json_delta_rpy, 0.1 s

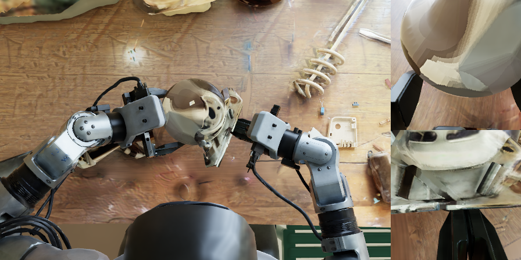R 232 -49 53, 33 88 -34, 93 -36 -4, 0. L 236 42 71, 20 -81 -55, -96 -26 3, 82. Camera 135 11 865, 11 -1 -99, 2 -100 1

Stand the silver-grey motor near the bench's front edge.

{"right": {"position": {"x": -8.5, "y": -0.4, "z": -0.3}, "rotation": {"roll": -0.1, "pitch": 0.1, "yaw": 0.5}}, "left": {"position": {"x": -9.3, "y": 0.2, "z": -0.3}, "rotation": {"roll": 0.0, "pitch": -0.1, "yaw": 0.3}}}
